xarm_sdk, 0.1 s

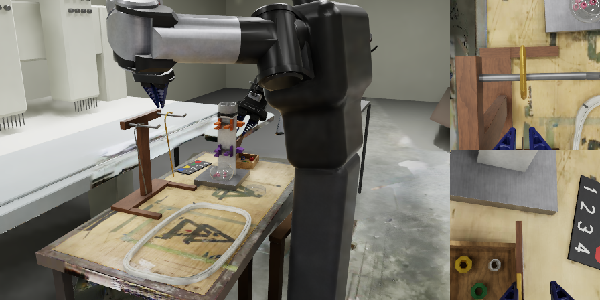R 338 -244 121, 10 69 -72, 92 22 33, 23. L 391 131 281, 5 -36 -93, -99 -15 1, 12. Camera -344 993 497, 49 -82 -30, -86 -52 0
right.set_servo_cartesian([338.0, -244.4, 120.9, 155.1, -37.5, 119.3])
right.set_gripper_position(191)
left.set_servo_cartesian([390.8, 130.8, 280.5, 179.6, -21.3, -81.4])
left.set_gripper_position(95)

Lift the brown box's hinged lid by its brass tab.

right.set_servo_cartesian([353.4, -242.4, 123.3, 158.2, -37.9, 117.4])
right.set_gripper_position(197)
left.set_gripper_position(94)
